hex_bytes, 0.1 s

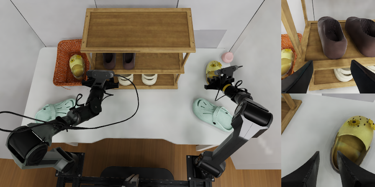R 380 949 463, -28 67 69, 95 8 30, 29. L -178 794 417, 10 43 90, 100 -2 -10, 67. Camera 1021, -1 93 37, 100 1 0

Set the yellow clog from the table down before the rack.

7D77FD84E800800800B397BE7457D97EA7AF7A5508
